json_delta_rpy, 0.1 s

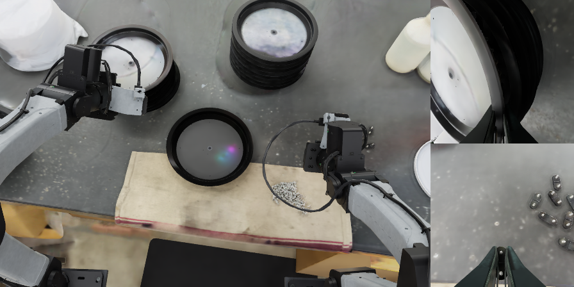R 330 -280 61, 66 -2 -75, -5 -100 -1, 9. L 428 210 117, 61 -13 -78, -78 8 -62, 10. Camera -33 -28 840, 42 0 -91, 4 -100 2

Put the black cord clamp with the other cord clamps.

{"right": {"position": {"x": 4.3, "y": -9.8, "z": -2.2}, "rotation": {"roll": 0.0, "pitch": -0.1, "yaw": -2.9}, "grip": 0.04}, "left": {"grip": 0.00}}
